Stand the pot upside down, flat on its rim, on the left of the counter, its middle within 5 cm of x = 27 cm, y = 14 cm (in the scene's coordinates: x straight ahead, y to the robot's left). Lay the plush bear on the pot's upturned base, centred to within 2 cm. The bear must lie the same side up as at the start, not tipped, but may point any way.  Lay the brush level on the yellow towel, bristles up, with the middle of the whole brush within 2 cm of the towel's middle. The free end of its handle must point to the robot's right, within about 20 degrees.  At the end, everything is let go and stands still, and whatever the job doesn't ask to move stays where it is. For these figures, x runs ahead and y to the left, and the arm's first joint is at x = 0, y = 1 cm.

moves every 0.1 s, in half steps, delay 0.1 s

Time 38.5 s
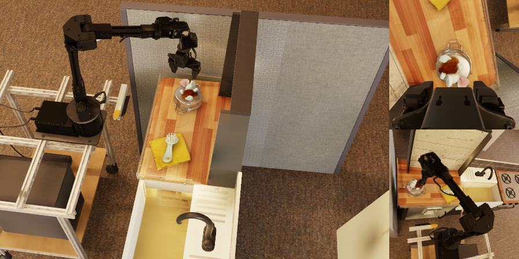C555 R483767491504600500589497455055

done
